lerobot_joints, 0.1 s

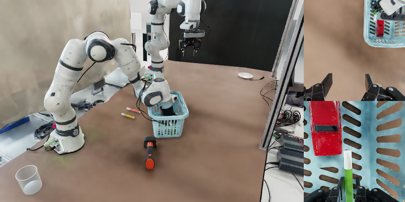R joints 38 29 3 -125 -17 169 -67, 454 -106 25, 21 15 -97, 80 54 26, 24. L joints -20 0 -21 -97 1 97 15, 427 169 422, 0 0 -100, -82 -57 0, 63. Camera 882 -1126 857, -43 75 -50, 87 49 0
{"right_j1.pos": 37.8, "right_j2.pos": 28.8, "right_j3.pos": 3.2, "right_j4.pos": -125.3, "right_j5.pos": -16.6, "right_j6.pos": 168.5, "right_j7.pos": -67.2, "right_grip.pos": 27, "left_j1.pos": -20.3, "left_j2.pos": -0.4, "left_j3.pos": -21.1, "left_j4.pos": -97.5, "left_j5.pos": 0.6, "left_j6.pos": 96.7, "left_j7.pos": 15.4, "left_grip.pos": 71}

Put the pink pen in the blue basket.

{"right_j1.pos": 36.4, "right_j2.pos": 25.4, "right_j3.pos": 4.8, "right_j4.pos": -126.3, "right_j5.pos": -15.6, "right_j6.pos": 166.0, "right_j7.pos": -68.3, "right_grip.pos": 27, "left_j1.pos": -20.3, "left_j2.pos": -0.4, "left_j3.pos": -21.1, "left_j4.pos": -97.5, "left_j5.pos": 0.6, "left_j6.pos": 96.7, "left_j7.pos": 15.4, "left_grip.pos": 71}
